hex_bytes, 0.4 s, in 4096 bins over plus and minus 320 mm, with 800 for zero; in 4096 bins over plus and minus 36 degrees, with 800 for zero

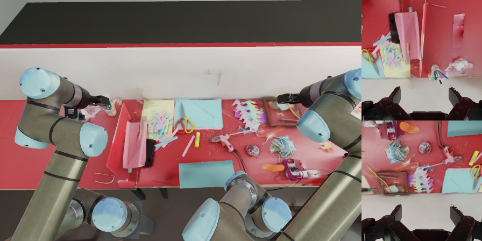R 423 595 457, 1 87 50, -100 0 3, 88. L -349 612 463, -2 89 46, -100 -1 -1, 88. Camera 1041, -1 85 53, 100 1 0

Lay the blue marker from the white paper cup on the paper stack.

8008008008008008000007C57EE8A08798855DC004
